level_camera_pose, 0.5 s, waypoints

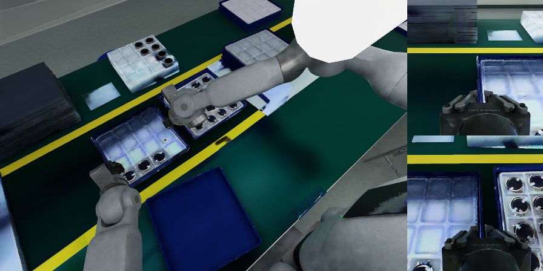R -134 710 480, -30 87 39, 79 0 61, 14. L -356 712 308, -50 58 65, 79 0 61, 15. Camera 760, 0 86 51, 100 0 0
R467678370470587539579500561014 L411678327450558565579500561015

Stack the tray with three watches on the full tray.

R468682370470587539579500561015 L410683326450557565579500561015
